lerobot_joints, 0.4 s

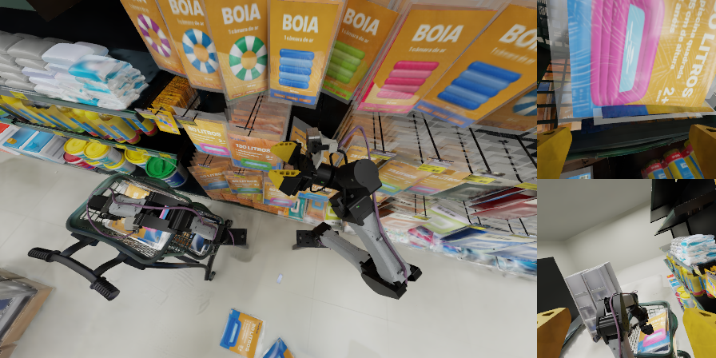R joints 36 49 72 -1 -44 37, 117 0 1391, 13 95 27, 93 -3 -35, 87. L joints 79 98 73 -46 14 -100, 109 597 965, 29 28 -92, 1 96 29, 94. Camera -90 7 1731, 43 2 -90, 3 -100 -1
{"right_j1.pos": 36.1, "right_j2.pos": 49.1, "right_j3.pos": 71.8, "right_j4.pos": -0.7, "right_j5.pos": -43.7, "right_j6.pos": 37.2, "right_grip.pos": 92, "left_j1.pos": 79.2, "left_j2.pos": 97.5, "left_j3.pos": 73.2, "left_j4.pos": -46.2, "left_j5.pos": 13.7, "left_j6.pos": -99.7, "left_grip.pos": 99}

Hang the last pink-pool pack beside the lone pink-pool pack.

{"right_j1.pos": 36.6, "right_j2.pos": 49.8, "right_j3.pos": 72.2, "right_j4.pos": 0.3, "right_j5.pos": -37.8, "right_j6.pos": 37.2, "right_grip.pos": 93, "left_j1.pos": 79.1, "left_j2.pos": 97.6, "left_j3.pos": 72.8, "left_j4.pos": -47.5, "left_j5.pos": 13.9, "left_j6.pos": -100.4, "left_grip.pos": 100}
